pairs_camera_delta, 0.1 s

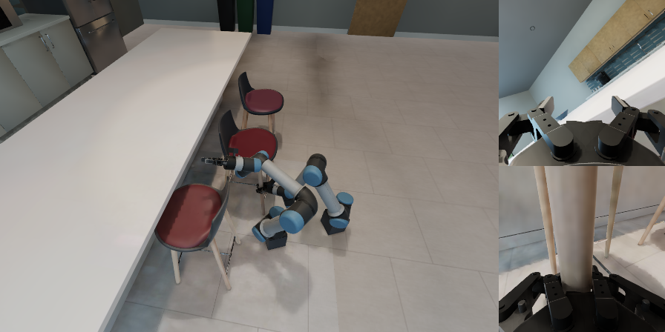R 70 156 1875, -77 -12 63, 58 -55 60, 15. L -223 -28 1193, -92 -9 -38, -37 -11 92, 85. Camera 1746, 0 -70 -71

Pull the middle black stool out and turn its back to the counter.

R: position x=+6 y=-6 z=+1 rotation rx=+0.3 ry=+0.5 rz=+0.9 | L: position x=+0 y=+0 z=+0 grip=-1
